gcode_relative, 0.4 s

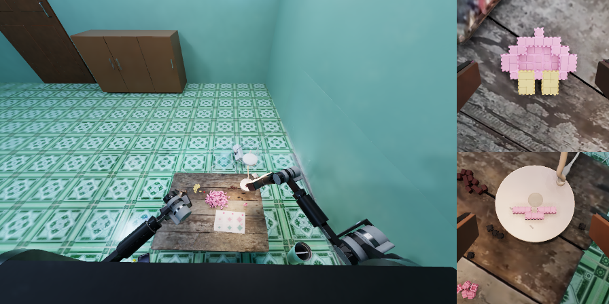R 660 -146 103, 45 26 -86, 50 -86 0, 74. L 488 275 55, 17 11 -98, 56 -83 0, 74. Base. Camera 133 0 940, 69 0 -73, 1 -100 0

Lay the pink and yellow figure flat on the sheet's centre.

T1 G91 G1 X0.0 Y0.0 Z0.0 A0.0 B0.0 C0.0 S74.0
T2 G91 G1 X3.1 Y0.9 Z-19.0 A0.4 B0.0 C-0.7 S74.0
